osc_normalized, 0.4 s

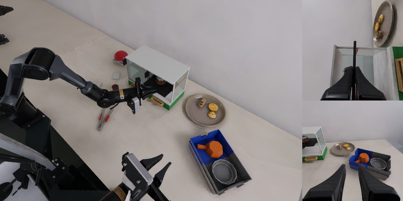R 184 -329 227, 96 -11 -25, -12 -99 -1, 23. L 436 -87 143, 83 -56 -4, -4 1 -100, 5. Camera 44 -403 698, 48 40 -78, 65 -76 0

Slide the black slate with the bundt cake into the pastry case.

[0.000, 0.000, 0.000, 0.000, 0.000, 0.000, 0.52, 0.155, 0.002, -0.021, 0.005, -0.020, -0.002, 1.00]
